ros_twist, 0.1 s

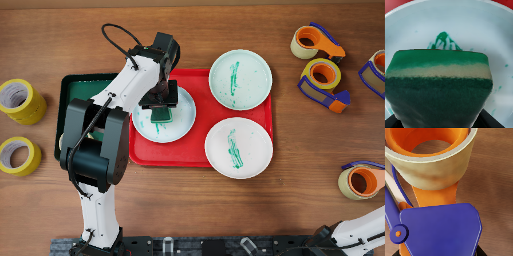R 377 -508 98, 65 15 -74, 18 -98 -4, 40. L 388 138 52, 2 2 -100, 6 -100 -2, 44. Camera 27 36 890, 33 1 -94, 0 -100 -2

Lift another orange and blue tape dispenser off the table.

right_twist: {linear: {x: 0.041, y: 0.073, z: 0.090}, angular: {x: -0.06, y: -0.01, z: 0.20}}
right_gripper: {position: 0.000}
left_twist: {linear: {x: -0.014, y: -0.001, z: -0.038}, angular: {x: 0.02, y: 0.05, z: 0.00}}
left_gripper: {position: 0.034}
